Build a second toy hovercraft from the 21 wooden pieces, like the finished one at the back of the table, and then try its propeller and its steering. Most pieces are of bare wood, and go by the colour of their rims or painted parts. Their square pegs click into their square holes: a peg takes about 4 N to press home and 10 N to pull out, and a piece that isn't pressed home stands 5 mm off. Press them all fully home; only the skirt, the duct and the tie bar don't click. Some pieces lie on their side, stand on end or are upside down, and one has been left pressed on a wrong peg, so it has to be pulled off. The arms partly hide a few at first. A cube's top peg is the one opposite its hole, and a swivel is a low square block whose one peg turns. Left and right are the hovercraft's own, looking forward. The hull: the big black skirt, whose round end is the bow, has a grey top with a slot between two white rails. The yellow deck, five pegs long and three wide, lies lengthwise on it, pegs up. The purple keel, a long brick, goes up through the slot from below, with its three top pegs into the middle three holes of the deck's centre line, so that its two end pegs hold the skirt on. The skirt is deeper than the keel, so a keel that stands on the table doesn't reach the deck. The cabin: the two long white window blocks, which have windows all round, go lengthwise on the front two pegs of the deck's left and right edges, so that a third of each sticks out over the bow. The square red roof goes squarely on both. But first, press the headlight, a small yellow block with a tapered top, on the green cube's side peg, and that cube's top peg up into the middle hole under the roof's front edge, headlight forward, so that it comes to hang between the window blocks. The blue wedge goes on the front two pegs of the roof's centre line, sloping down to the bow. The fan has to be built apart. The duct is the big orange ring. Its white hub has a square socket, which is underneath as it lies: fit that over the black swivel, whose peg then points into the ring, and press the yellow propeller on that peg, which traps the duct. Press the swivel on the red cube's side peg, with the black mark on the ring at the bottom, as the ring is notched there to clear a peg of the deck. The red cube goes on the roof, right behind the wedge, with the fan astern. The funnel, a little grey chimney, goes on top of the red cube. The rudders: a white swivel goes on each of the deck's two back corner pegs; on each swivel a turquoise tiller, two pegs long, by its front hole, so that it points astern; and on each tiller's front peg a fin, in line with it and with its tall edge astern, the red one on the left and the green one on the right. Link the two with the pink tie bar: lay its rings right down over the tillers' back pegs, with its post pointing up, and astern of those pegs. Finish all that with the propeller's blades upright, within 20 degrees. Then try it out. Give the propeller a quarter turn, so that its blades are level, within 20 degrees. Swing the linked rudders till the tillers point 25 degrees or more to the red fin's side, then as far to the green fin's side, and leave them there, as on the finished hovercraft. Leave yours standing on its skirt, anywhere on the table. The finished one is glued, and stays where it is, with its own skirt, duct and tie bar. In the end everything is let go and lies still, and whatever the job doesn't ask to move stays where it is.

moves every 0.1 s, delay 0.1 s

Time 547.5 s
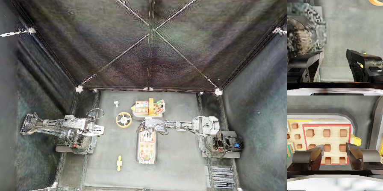C564 R506774313503600501505499600045 L423759305501600500400501503045

R500505500
R500504499
R501503499
R501503499
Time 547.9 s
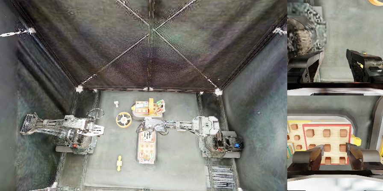C564 R506775313502600501505499600045 L423759305501600500400501503045

R501503499
R501503498
R502502499
hold
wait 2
